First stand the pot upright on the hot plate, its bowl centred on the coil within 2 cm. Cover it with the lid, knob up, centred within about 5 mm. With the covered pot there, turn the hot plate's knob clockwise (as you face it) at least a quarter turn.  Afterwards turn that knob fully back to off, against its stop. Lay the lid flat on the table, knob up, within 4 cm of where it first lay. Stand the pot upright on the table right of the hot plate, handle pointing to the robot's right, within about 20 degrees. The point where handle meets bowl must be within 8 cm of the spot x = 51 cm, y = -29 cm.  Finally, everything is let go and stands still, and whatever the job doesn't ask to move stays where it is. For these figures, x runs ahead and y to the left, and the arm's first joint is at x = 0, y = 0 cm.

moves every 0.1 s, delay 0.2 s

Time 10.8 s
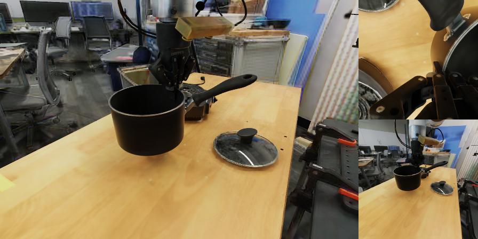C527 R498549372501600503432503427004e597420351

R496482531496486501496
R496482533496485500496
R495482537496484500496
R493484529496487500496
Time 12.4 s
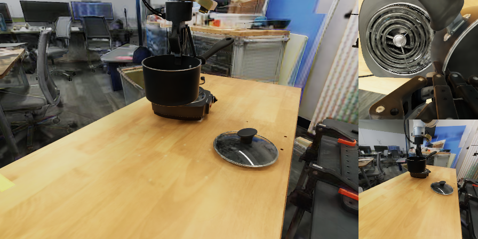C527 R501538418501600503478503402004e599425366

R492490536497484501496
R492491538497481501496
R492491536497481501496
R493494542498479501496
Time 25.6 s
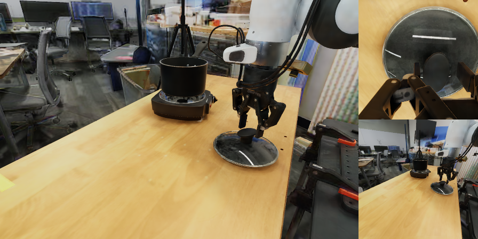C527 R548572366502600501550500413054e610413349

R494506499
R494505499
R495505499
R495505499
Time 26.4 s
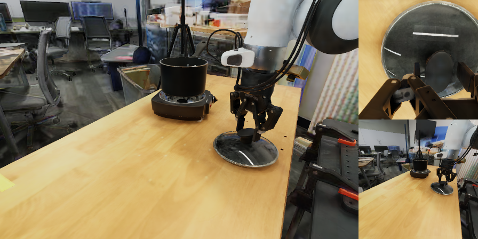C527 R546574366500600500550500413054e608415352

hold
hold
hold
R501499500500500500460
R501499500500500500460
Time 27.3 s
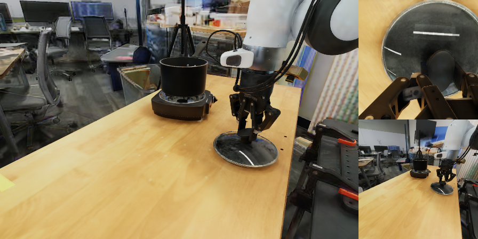C527 R546574366500600500550500413037e608415352

R501499500500500500463
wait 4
R501488500
R501477500500501500490
R501457502501504499490
R503440505502506499490
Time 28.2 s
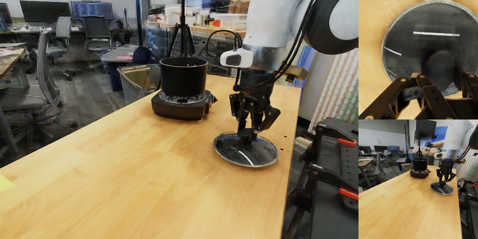C527 R545573365499600498549499413037e610414349

R502427510504508499490
R501420514505509499490
R496419520505510499490
R489420524503511499490
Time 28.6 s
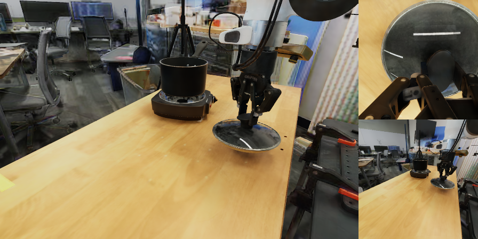C527 R544558366500600497540497408037e618410335

R480427531502512500490
R474433537500514500490
R472448540499513500490
R472460541498512500490
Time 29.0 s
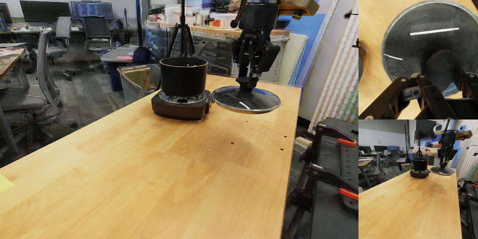C527 R541536374500600502530502405037e626408321

R473469541498511499490
R472478541498510498490
R470482543498509498490
R468485544498509498490
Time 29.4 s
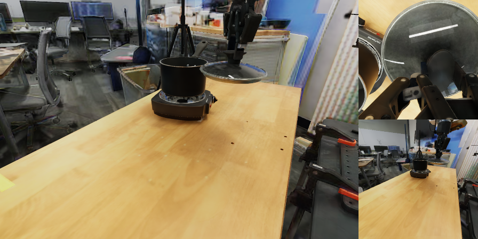C527 R534525386499600502519502402037e625408325

R467486545497509499490
R467487546497509499490
R467488547497509499490
R467489547498510498490
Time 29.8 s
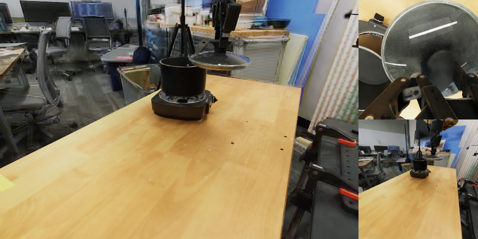C527 R527521397499600502512502401037e620409335

R467490548498510498490
R466491548498510498490
R466494548498511499490
R466498549498512499490
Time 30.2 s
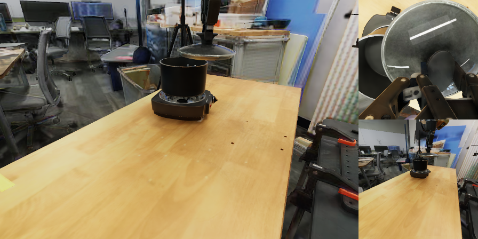C527 R519518409499600501503501400037e616412348

R467501548498513498490
R474502535499510498490
R477509530499508498490
R481514525500507498490
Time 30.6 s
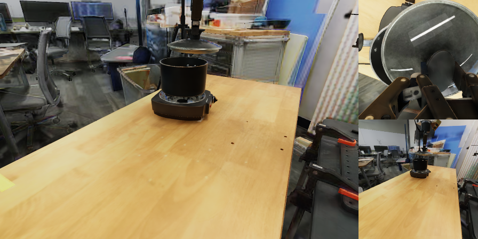C527 R511517421498600500493500400037e611416359

R483516523500506497490
R485515521500505497490
R487513519500505497490
R491512515501504497490
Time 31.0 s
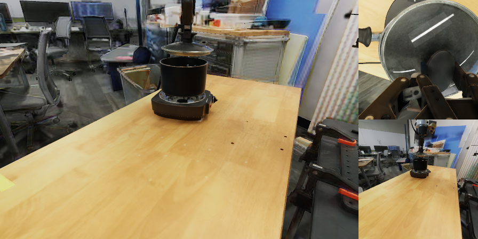C527 R507521426498600499488499401037e607421366

R494511512501503497490
R497510509501503498490
R498510508501502498490
R498510508502502498490
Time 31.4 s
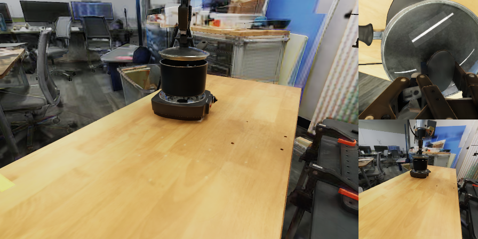C527 R505525428499600498486498401037e605424369

R497510508502502498490
R496508508502502499490
R496506508502502499490
R496504508502502499490
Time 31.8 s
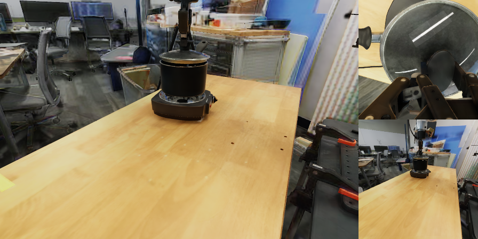C527 R506527428500600498485498401037e605424370

R496503508503502499490
R496502508503502499490
R496502508503501499490
R496502506
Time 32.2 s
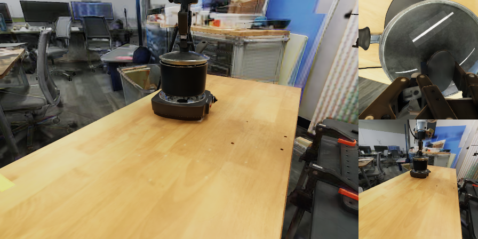C527 R506527428500600498485498401037e604425370

R497501505
R498501503
R499500502
hold
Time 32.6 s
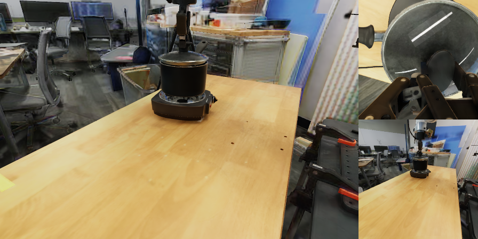C527 R505528430500600500484500401037e603425370

hold
hold
hold
R502500499
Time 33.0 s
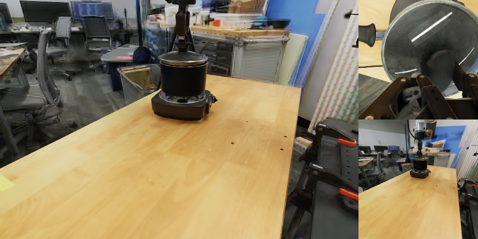C527 R504528430500600500484500401037e603426371

R502500499
R502500499
R502500499
R502500499
R502500499
R502500499
R502500499
R502500499
R502500499
R502500499
R502502499
R503503499
R502505500
R502506500
R501506501
R501507501
R500505501
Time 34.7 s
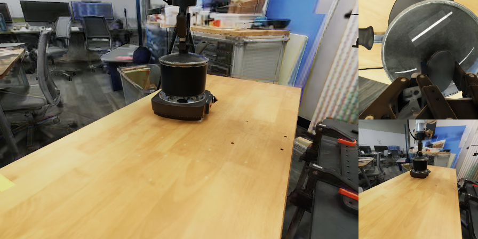C527 R505529430501600500484500401037e603426371

R499504501
R498503501
R498503501
R498503501
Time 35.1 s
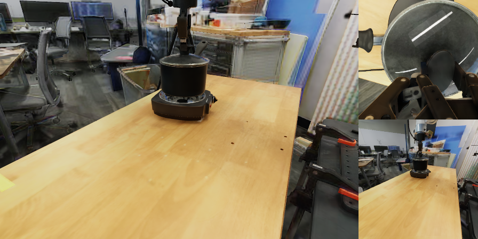C527 R506530430501600500484500401037e603426371

R499502501
R499501501
hold
hold
hold
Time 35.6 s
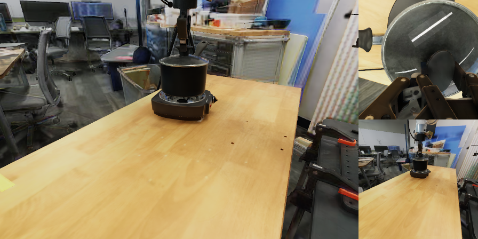C527 R505531430501600500484500401037e603426371

hold
R500500501500501500518
R500500501500501500518
R500500501500501500518
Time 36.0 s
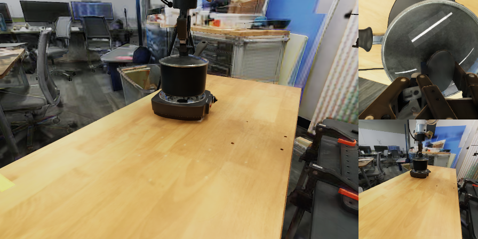C527 R505531430500600500484500401037e603426371

R500500500499500500510
hold
hold
hold
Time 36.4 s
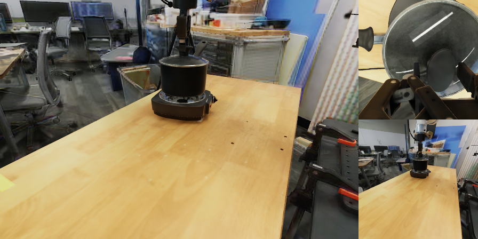C527 R505531430500600500484500401055e603426371

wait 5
R504490497
R507481496500500500500
R521479492506500500500
R534481487512500500500
R541486484514500500500
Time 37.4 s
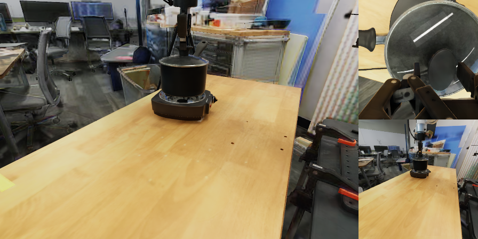C527 R506528431500600501483501401055e605424369

R550492482517500500505
R555496482519500500505
R559499483520501500500
R561503483521501501500
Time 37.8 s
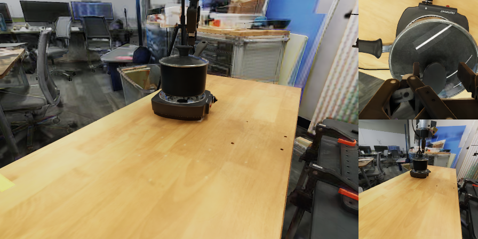C527 R515524427500599514485514402060e610417359

R562505483523501501500
R553505484520501501500
R548514484521501502500
R542521486523500502500
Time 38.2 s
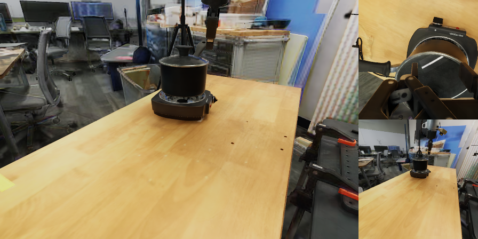C527 R529526423501594533485533407060e617411346

R531519489517500503500
R521528488515500503506
R512533491516500503506
R506534492515499504500
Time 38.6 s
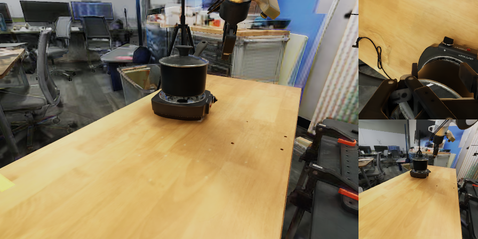C527 R539533421502586551485551415061e620409341

R501543492514499503500
R498548494513500503500
R495551495514500502500
R493540494509500502500
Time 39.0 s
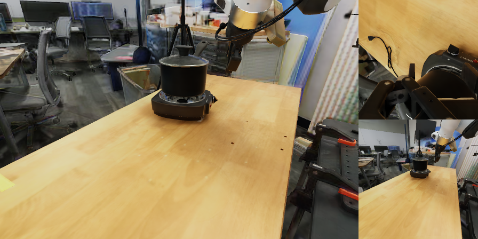C527 R542542420501575567485566426066e617411345

R490538494508500502500
R489534496508500502500
R490533496509499502500
R491533494507499502500
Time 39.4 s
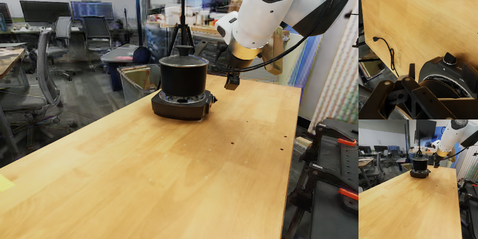C527 R542552420501566575485574435066e610415355

R492530494506499502500
R493526495504499501505
R494522496503499501505
R495519497503499501500
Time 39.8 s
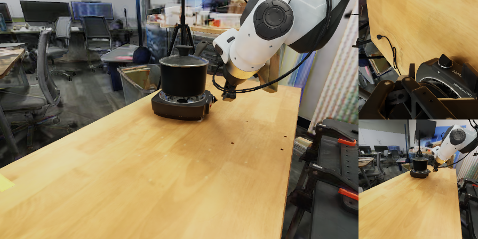C527 R541559419500560580484579441067e605420361

R496517497503499501500
R497517497503499501500
R498518497
R498515497502499500500
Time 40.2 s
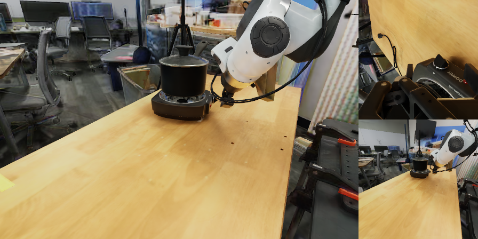C527 R540562419500557582484581444071e601423364

R499512497
R499510497
R499508497
R499507497
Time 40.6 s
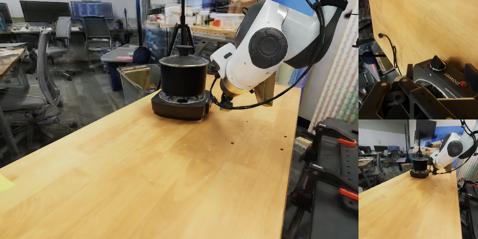C527 R540565419501555583484582445071e599425366

R500507497
R500506497
R500505497
R500503498
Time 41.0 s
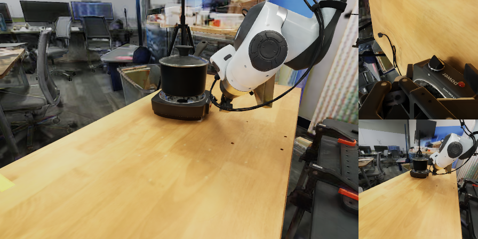C527 R539566419500555583484582446071e598425366

hold
hold
hold
hold
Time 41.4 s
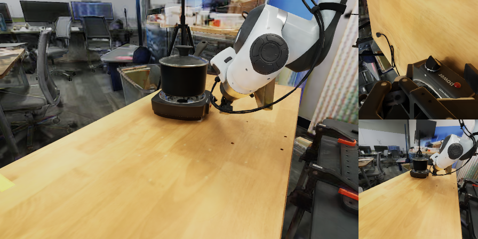C527 R539567418500555583484582445071e598426366

R498504507499501501489
R496509513499502501489
R495514519499503500480
R494518519499503500489
R494518517499502500490
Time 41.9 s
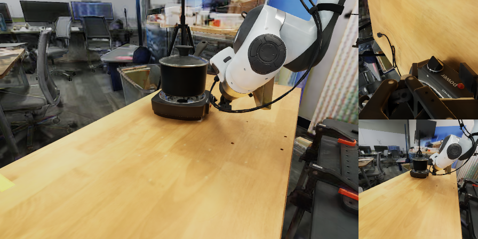C527 R539567421500555584483582446058e597427368

R495516514
R496513511499501499500
R497510510
R497508509
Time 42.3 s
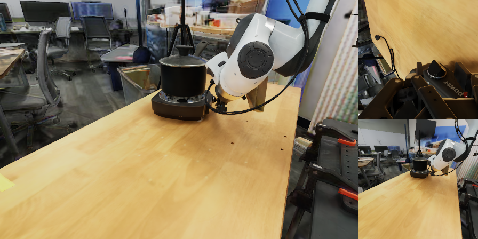C527 R538571426502555583482582446048e595431371

R498507509
R498507509
R499506508
R499505505
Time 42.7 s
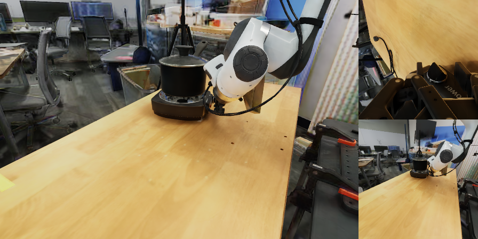C527 R537573429502555583481582446048e594433373

R500503503
R500502501
hold
hold
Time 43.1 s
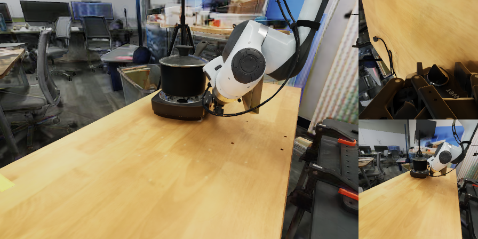C527 R537574430502555583481582446048e594434374

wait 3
R500501501499500499460
R500501501499500500460
R500501500499500500460
R499501499499500500466
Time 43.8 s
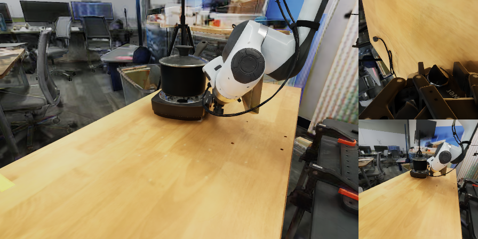C527 R537574430502555583482582446034e594434374

R499500499500500500473
R499500499500500500473
R499500499500500500473
hold
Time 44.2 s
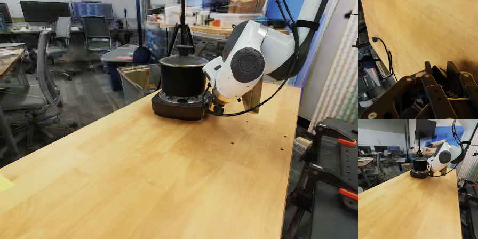C527 R537575430502556583482582445027e594434375

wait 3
R499500499499500500490
R498500499497500501490
R497500499494500502490
R496501499491500503490
R495501499486500505490
R494501499483500506490
